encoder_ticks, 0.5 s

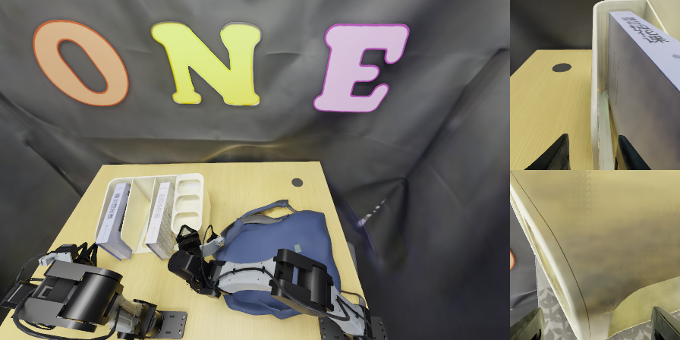R joints 78 129 87 18 46 114, 241 235 123, 84 47 -28, -30 -4 -95, 68. L joints 84 81 24 19 76 39, 190 546 132, 98 9 -15, 8 -100 -3, 31. Camera -79 -8 816, 67 1 -74, 2 -100 0
2935,3520,3042,2255,2574,3342,68,3002,2974,2325,2263,2909,2492,31

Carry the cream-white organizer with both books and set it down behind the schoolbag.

2910,3565,3102,2257,2550,3316,67,2937,3011,2303,2409,2837,2362,31
